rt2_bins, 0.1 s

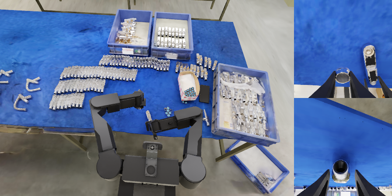R 374 10 27, 48 16 -86, -31 95 0, 41. L 472 109 93, -7 -1 -100, 4 -100 0, 22. Camera -111 19 1220, 52 3 -86, 7 -100 1

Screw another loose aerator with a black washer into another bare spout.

0 130 127 129 127 128 128 147 129 118 122 128 129 130 227
